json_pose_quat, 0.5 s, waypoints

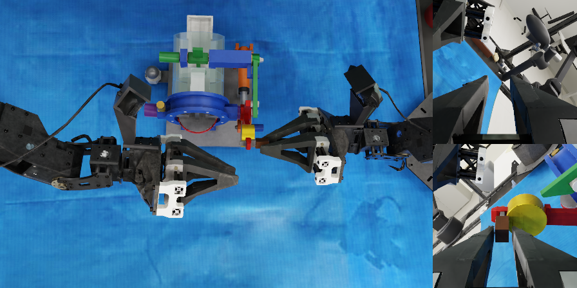R -30 -96 168, -4 100 1, 73 3 -68, 11. L -89 -31 249, -2 -99 -12, -58 -9 81, 12. Camera -168 -2 809, 21 -2 -98, 1 -100 2
{"right": {"position": [-0.030, -0.096, 0.168], "rotation": [0.656, -0.641, -0.292, -0.271], "gripper": 0.011}, "left": {"position": [-0.089, -0.031, 0.249], "rotation": [0.632, 0.712, -0.235, 0.198], "gripper": 0.012}}

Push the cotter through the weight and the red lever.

{"right": {"position": [-0.030, -0.094, 0.168], "rotation": [0.656, -0.641, -0.293, -0.270], "gripper": 0.007}, "left": {"gripper": 0.011}}
